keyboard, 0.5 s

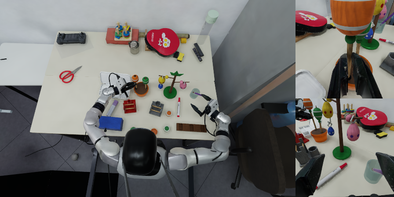R 279 853 313, -67 17 73, 74 1 67, 82. L -82 873 425, 87 19 45, 45 0 -89, 7. Camera 1004, 0 94 35, 100 0 0

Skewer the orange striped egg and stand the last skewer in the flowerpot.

L> r5 i1 l1 x7
